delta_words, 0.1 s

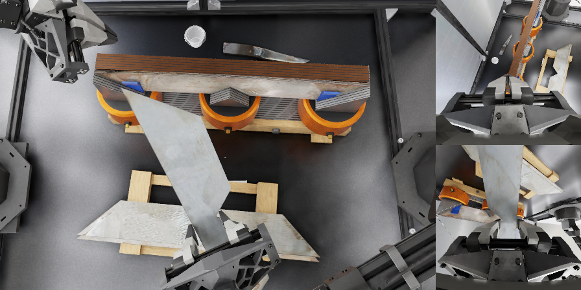R -22 585 34, -21 73 65, -91 9 -40, 43. L -176 541 323, 61 75 24, 28 8 -96, 0. Camera 805, -1 97 26, 100 1 0

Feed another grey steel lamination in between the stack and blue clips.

R right 6 up 29 away 1 tipaway 2 cw 5 tipleft 12 close 13 L right 0
